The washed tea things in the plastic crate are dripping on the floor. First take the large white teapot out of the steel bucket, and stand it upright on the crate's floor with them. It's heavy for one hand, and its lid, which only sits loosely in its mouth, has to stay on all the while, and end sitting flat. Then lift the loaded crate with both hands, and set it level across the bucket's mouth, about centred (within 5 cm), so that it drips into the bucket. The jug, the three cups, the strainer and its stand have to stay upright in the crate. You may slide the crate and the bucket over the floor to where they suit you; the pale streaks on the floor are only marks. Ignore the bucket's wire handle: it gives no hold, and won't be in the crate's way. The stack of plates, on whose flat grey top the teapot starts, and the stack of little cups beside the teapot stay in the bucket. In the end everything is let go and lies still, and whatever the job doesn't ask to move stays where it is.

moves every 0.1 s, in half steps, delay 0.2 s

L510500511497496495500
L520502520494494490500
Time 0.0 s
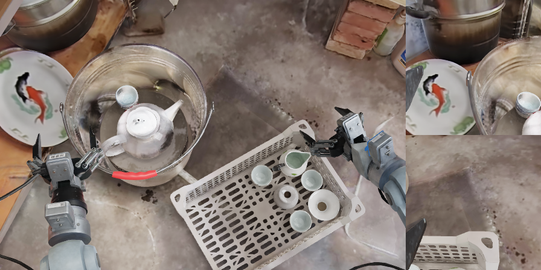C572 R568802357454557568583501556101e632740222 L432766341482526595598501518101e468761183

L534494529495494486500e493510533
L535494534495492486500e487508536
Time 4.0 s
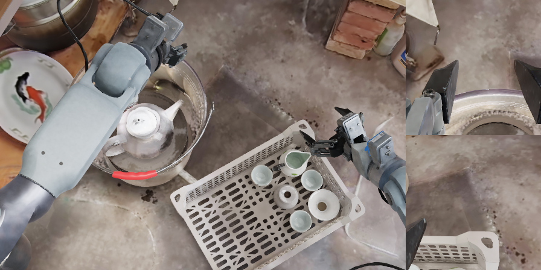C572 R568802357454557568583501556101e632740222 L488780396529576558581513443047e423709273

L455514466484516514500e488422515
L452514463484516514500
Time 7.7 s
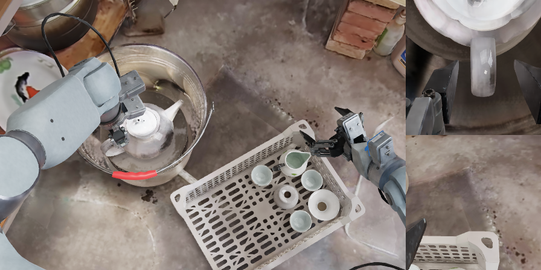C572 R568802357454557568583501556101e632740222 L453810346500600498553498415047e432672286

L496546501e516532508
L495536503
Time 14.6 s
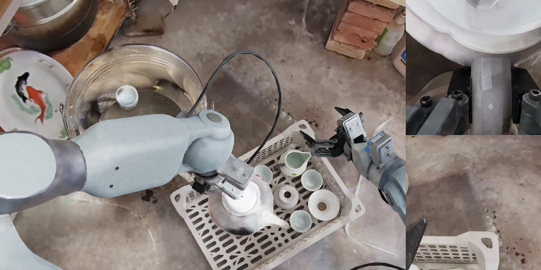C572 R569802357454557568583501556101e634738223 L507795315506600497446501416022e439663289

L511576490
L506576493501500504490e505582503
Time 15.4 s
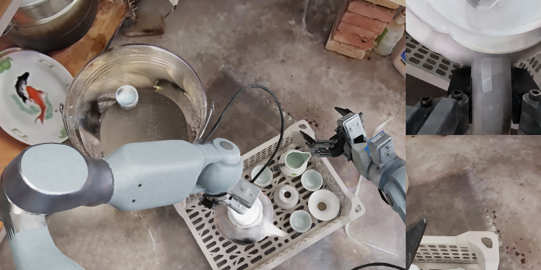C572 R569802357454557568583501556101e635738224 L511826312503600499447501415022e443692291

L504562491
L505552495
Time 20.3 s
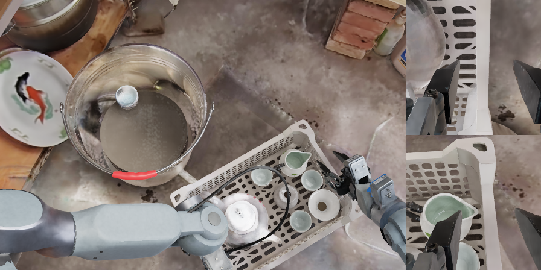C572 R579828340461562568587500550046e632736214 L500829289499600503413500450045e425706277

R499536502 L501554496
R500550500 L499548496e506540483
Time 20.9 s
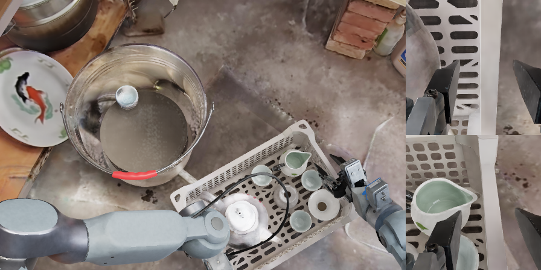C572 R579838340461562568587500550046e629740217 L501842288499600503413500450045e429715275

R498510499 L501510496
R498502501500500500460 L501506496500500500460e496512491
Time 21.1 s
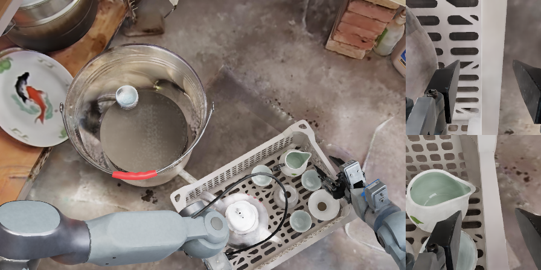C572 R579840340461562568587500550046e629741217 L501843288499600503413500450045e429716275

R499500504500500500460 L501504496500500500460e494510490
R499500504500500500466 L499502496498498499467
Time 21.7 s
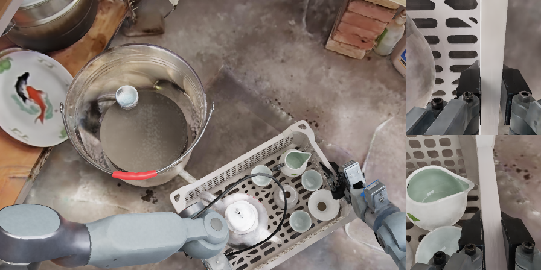C572 R579840340461562568587500550013e628742218 L501844288498600502413500450013e429718273

R498480499 L502482499
R501462498 L504462499
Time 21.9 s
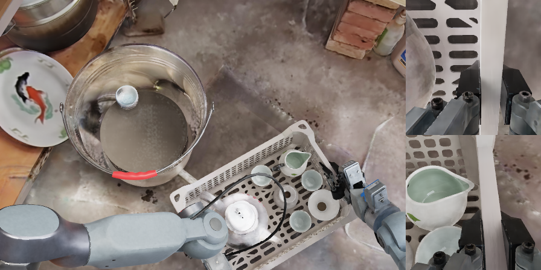C572 R579840340461562568587500550013e628741218 L501844288499600502413500450013e429718273

R502430499 L508434500501502498490
R505408505 L510418509
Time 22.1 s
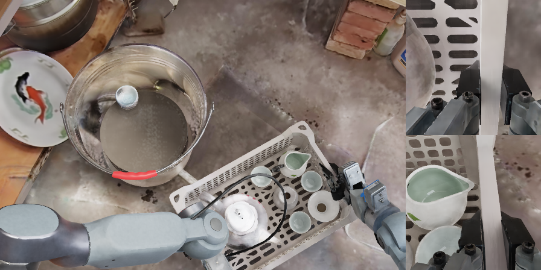C572 R579839338461563567587501550013e630740216 L501842286498600501413499450013e428716274

R505392505504502501490 L509404506
R503386503 L509396504502502499490e471458499
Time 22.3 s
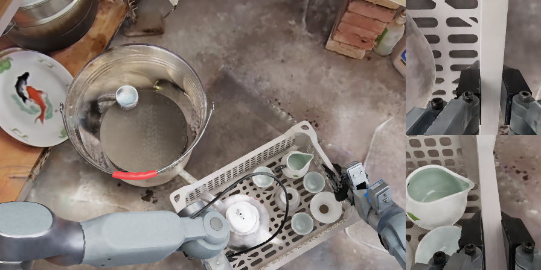C572 R580833338461563567587501550013e631737214 L501836286498600501413499451013e426714274

R503382503 L507392504e473456499
R505380503506502500490 L509392504502502499490
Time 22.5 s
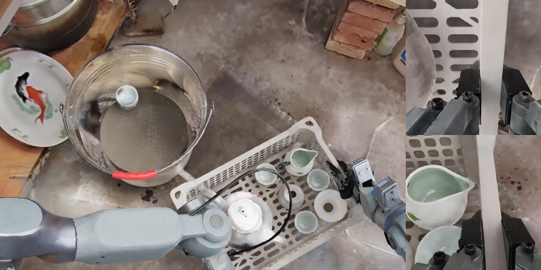C572 R581824337462564567587501549013e634733211 L501826286498600501413499451013e424709275

R505380503 L509392504
R504380501 L508394502502504499490
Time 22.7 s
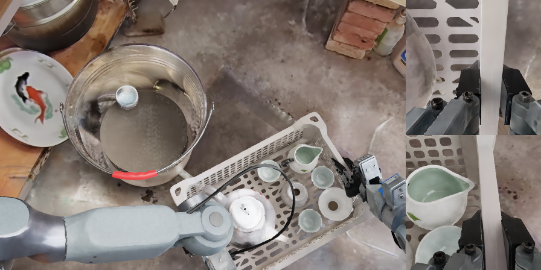C572 R582814336462564567588501548013e636728208 L502816286498600501412499452013e422704275

R503378503504502501490 L507394504
R504380501 L506394502e495418513
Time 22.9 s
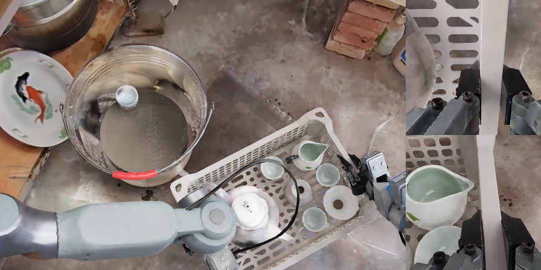C572 R583803335463564568588501547013e638723204 L503805286498600501412499452013e420699275

R503380503 L508394502e498408514
R503380503506502500490 L505394505504504501490
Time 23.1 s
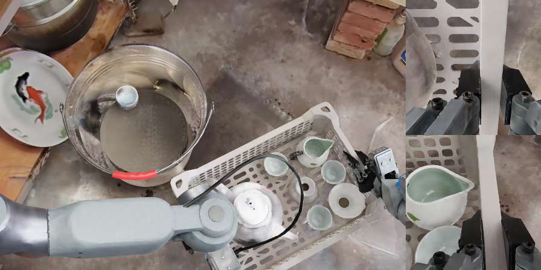C572 R583790334463564568589502546013e639718201 L503792285499600501412500453013e419690276

R504388501506502500490 L505402505
R504398501e519448490 L506412502e501420498
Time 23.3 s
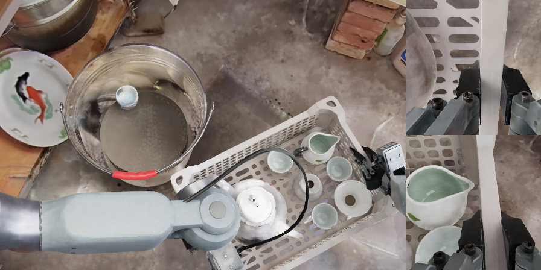C572 R584782334464564568589502546013e639715199 L504784286499600501412499453013e419684277

R503416503e527444501 L506430502e504418499
R501432504 L503444503504502499490
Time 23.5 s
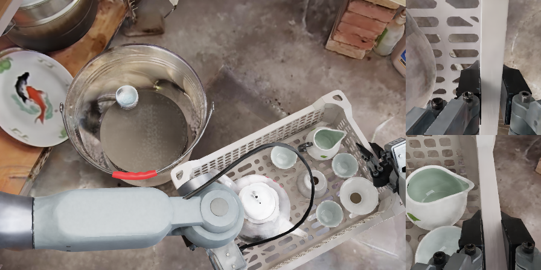C572 R585773333464563568589502545013e640711197 L504775286499600501411499454013e418677277

R499460502 L502470501
R499480504e508486502 L499490502e502480499
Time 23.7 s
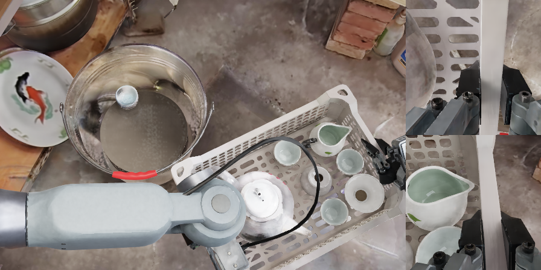C572 R585766333464563569589501545013e642706196 L504768286499600502411500454013e419670277

R497492503e509488504 Le504484501
R497490505
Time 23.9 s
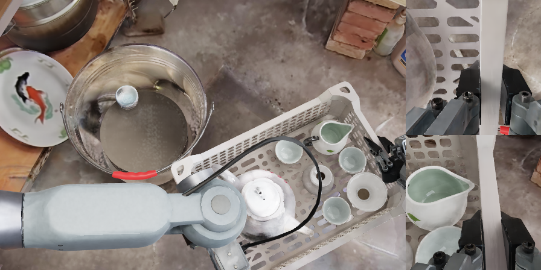C572 R585763333464563569589501545013e642705196 L505766285500600502411501455013e419667277

R497490505
R497490505
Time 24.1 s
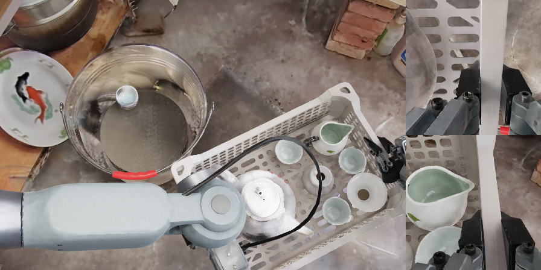C572 R585763333464563569589501545013e643704196 L505766286500600503411501455013e419666277

R498490506
R499492504
R497492503
R497492503
R497492503
R497492503
R499492504
R499494504
R499496502
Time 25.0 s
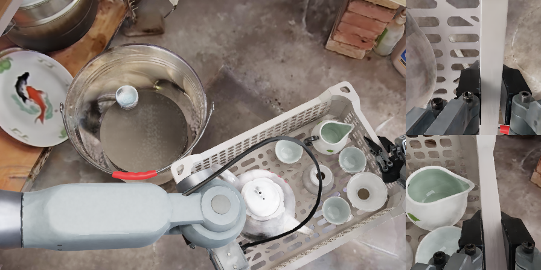C572 R585762333464563569589500545013e643704196 L505766286499600503411501455013e419666277

R499496502
R499496502
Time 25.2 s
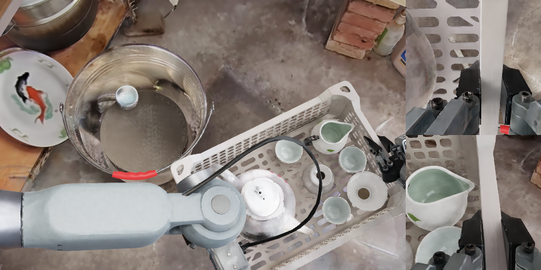C572 R585762333464562570589500545013e643704196 L505766286499600503411501455013e419666277

R499496502
R499496502
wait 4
R495500505500504500490 L491498512498504501490
R489498510500508500490 L481498526499508502490
R484498514500508500490e522492528 L472498536500508500490e490460481
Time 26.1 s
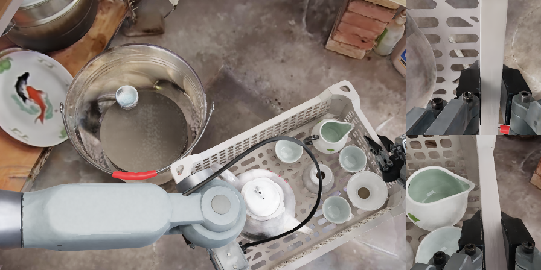C572 R585762333465562570589500545013e643704197 L504766286499600503410500455013e419666276

R482498514500510500490e532482537 L469498540501508498490e489454479
R480498511500508500490 L467496541500508500490
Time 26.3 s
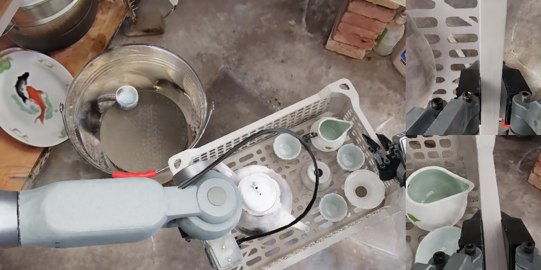C572 R584762335467562571591500541013e645704199 L501766290499600503409500459013e417663275

R480500511500508500490 L469498541500508500490
R481498518502510501490e525498546 L470498546500508500490
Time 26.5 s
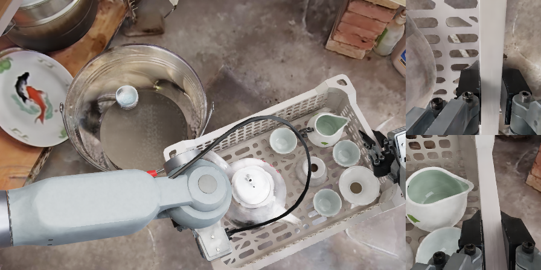C572 R582761336469562572592500539013e646704202 L499765293499600503408500461013e416660273

R479498517502508501490e533486556 L468498545500508500490e495474486
R478500515501506498490 L469500541500506500490e499470487
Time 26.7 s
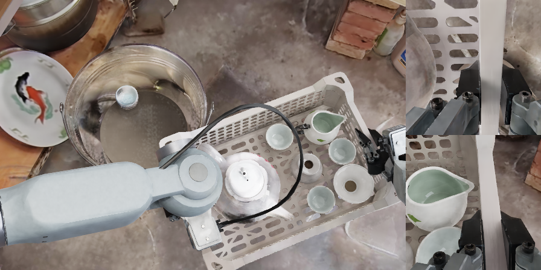C572 R580761338472562573594501535013e649704206 L495765299499600503406500466013e415659271

R477500517500508500490 L469498541500506500490
R476498521502508501490e524502566 L468498545500506500490
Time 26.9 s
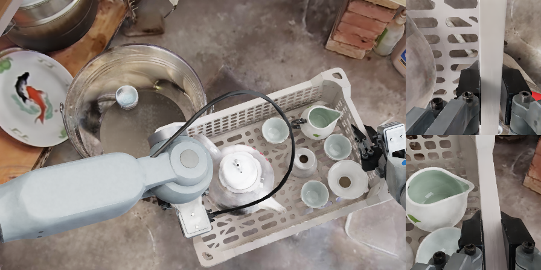C572 R578761339474562574595500532013e651705211 L491765303499600503405500468013e414657270

R476496521502506501490e529490578 L470498546502506499490
R474496522502506499490 L470500544502506499490
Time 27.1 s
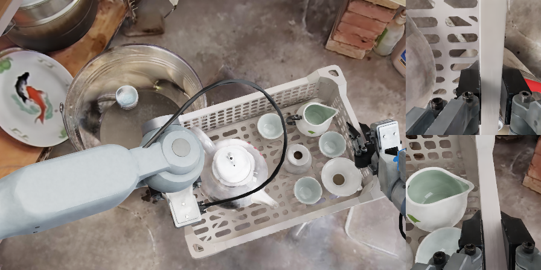C572 R576761341477562575596501529013e653705217 L488765308499600503404500471013e414656269

R473498524502506499490 L470500544500506500490
R476498521e512502567 L476498537e501490496
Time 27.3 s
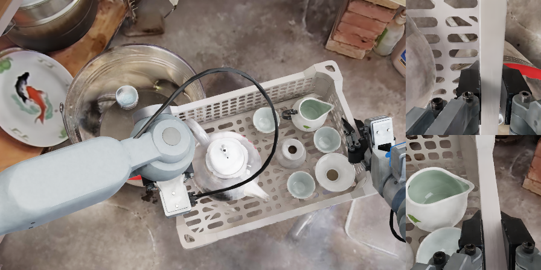C572 R574761342478562576596501528013e655705223 L486765311499600504404500473013e413656268

R480498520502502501490e513492561 L482498530502502499490e501490496
R480500520 L480498530
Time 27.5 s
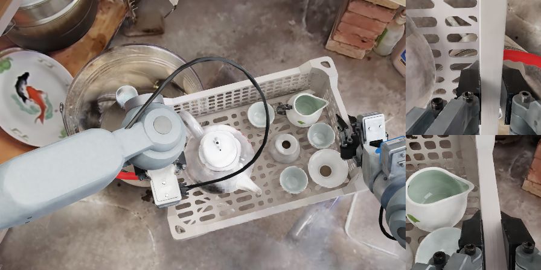C572 R571761345480561576597500525013e656707229 L482765315498600504403499475013e412656267

R478502521502502501490 L479498532502502499490
R470500527 L472498536
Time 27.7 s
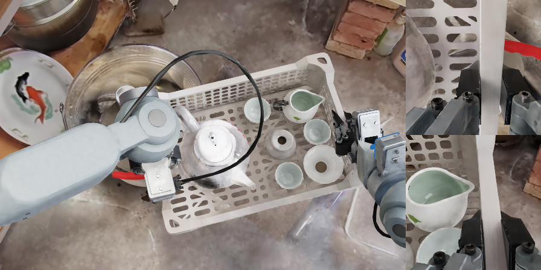C572 R569761346480561577597500525013e657706235 L480765317498600504403499476013e412655267

R465500532e492520579 L465500539
R460498535e486528577 L464500536
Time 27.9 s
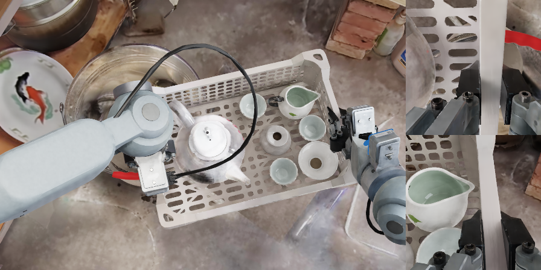C572 R567761348481561577597501524013e657707241 L477765320498600505403499477013e412655267

R458498535 L462498534
R451498537502498499490 L457498530502498499490
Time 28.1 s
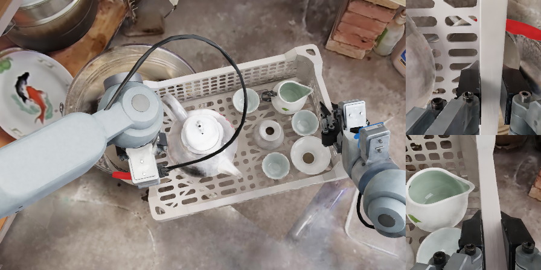C572 R563761352481561577597501523013e656710248 L473765324498600505403499477013e411655266

R444500541502496499490 L453498529502496499490
R439500542502492501490e463544563 L451498522502492499490
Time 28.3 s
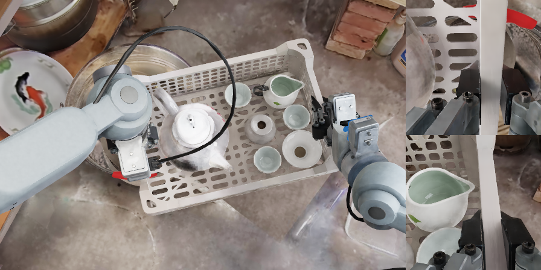C572 R559761355481560577597501524013e653715254 L469765327498600505403499477013e410656265

R441498545502492501490e466528568 L453498521501492498490
R439498542502492499490 L454498517501492498490
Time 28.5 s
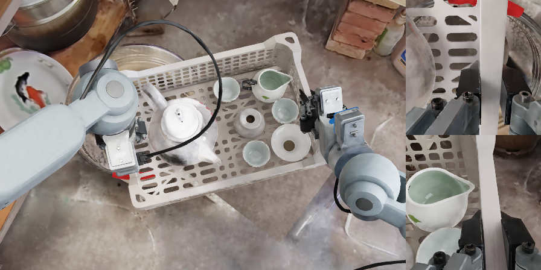C572 R551761360479560577597501526013e648722261 L462765329498600506403499474013e408656262

R439498542502492499490 L452498517501490498490
R439500542501490498490e461518564 L453498515501490498490
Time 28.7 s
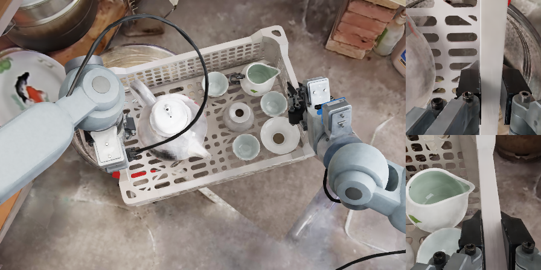C572 R547761363477560577596501528013e645725265 L458765331498600505404499472013e407657261

R439498544501490498490e465504571 L454498517502492499490
R439496544502492499490 L454498517502492499490
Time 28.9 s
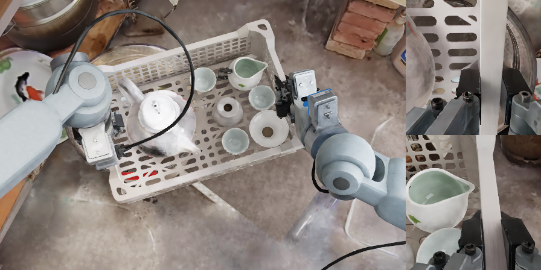C572 R540761366475560576595501531013e640729271 L453765332497600505405499469013e406657259

R438500542501492498490 L452498517501492498490
R438500542501490498490e462498560 L454498517501490498490
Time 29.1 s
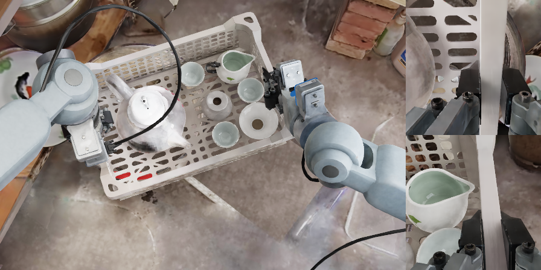C572 R534761371472560575594501534013e636730277 L448765333497600506406499466013e404658258

R439498542502490501490e468484566 L456496518501490498490
R440498540502492499490 L456498518501492496490
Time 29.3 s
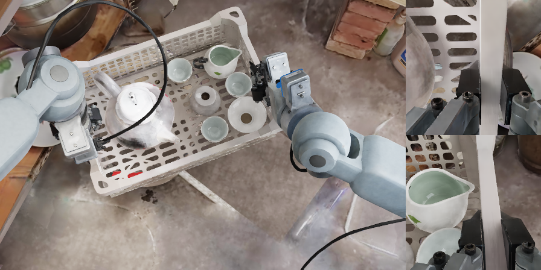C572 R526761375470560574593501538013e631732284 L441765335497600505407499463013e403658256

R438500540501492498490 L454498517501492496490e489514487
R438500540501490498490e461486556 L457498516501490498490
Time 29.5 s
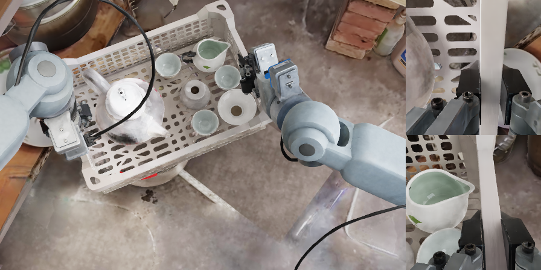C572 R522761378468559574592501540013e628731288 L438765336497600505408499461013e403659256

R444498539501492498490e468474558 L460496519502492499490
R457500532502494499490 L469498517502494499490
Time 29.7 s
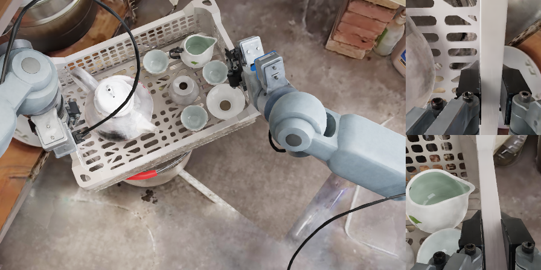C572 R514761383465560572590501543013e623731294 L431765337497600504410499457013e402660254

R465506524502494499490 L476502512502494499490
R479518515e493476527 L487514509
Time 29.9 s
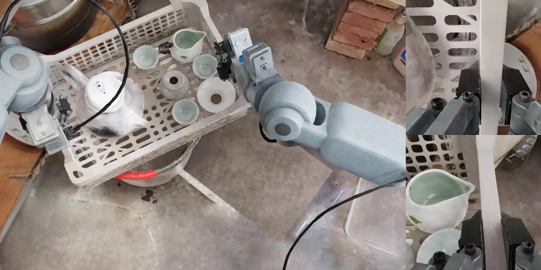C572 R510761385464560572589501545013e620730298 L429765338497600505410499455013e401660254

R487526509e500472525 L494524507
R497526505 L501524504
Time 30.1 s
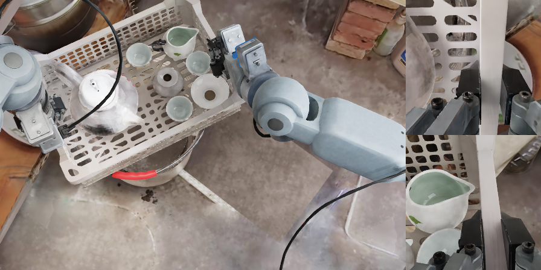C572 R507762387462559571589501546013e619729300 L426766339496600505411499454013e401661254

R499522504 L503518505
R501516504 L504512507
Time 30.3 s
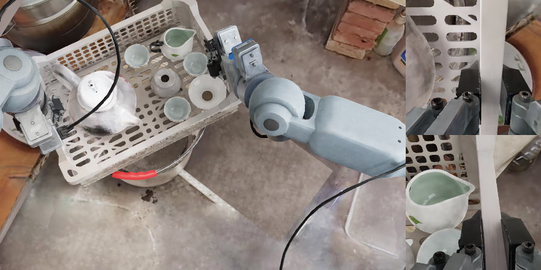C572 R506765388462559571589501546013e619727302 L425769339496600505411499454013e401663254

R501516502e505480514 L503512505
R501516502e504476516 L503512505
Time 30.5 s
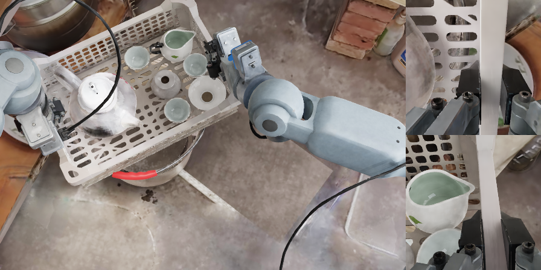C572 R506767388462559571588501547013e619726302 L425771339497600505411499454013e401663254

R501512504 L505512505
R501506504501500498534 L505504505501500498534e504492507
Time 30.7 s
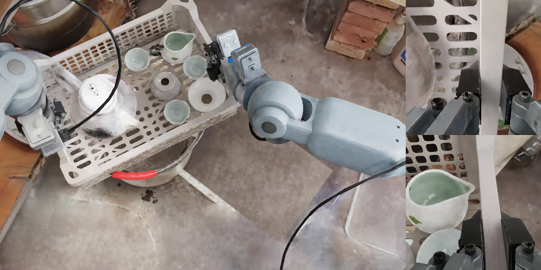C572 R506768388462559571589501546013e619725303 L425772339497600505411499454013e401664255

R501504502501500498534 L505502503501500498534e505492505
R502506501499498498528 L502502501500500500528
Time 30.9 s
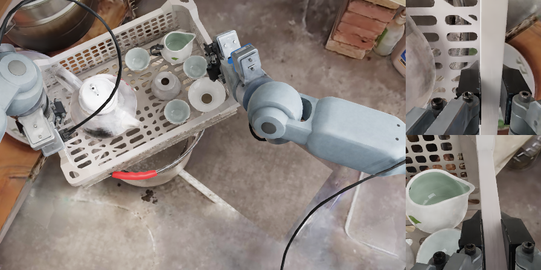C572 R505769388462559571589501546015e619724304 L425773339497600506411500454015e401664255

R502512499499498498509 L498504499500498500510
R504512499
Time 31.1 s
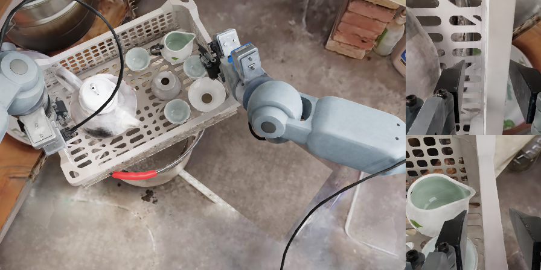C572 R505768388461558571588501547044e619724304 L426773340497600506411500454044e402663256

R507512498
R507514498
